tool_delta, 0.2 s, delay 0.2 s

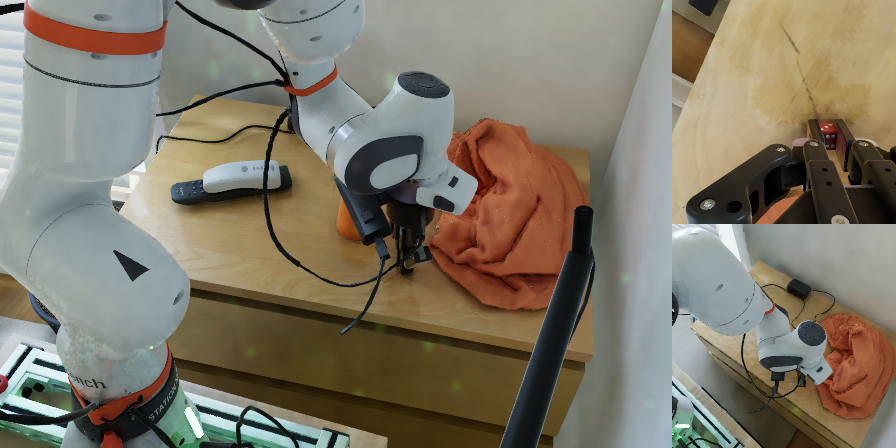R 111 862 767, 0 100 0, -27 0 96, 15. Camera 876, 0 71 71, 100 0 0

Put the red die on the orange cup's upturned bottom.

R499500471500500500485
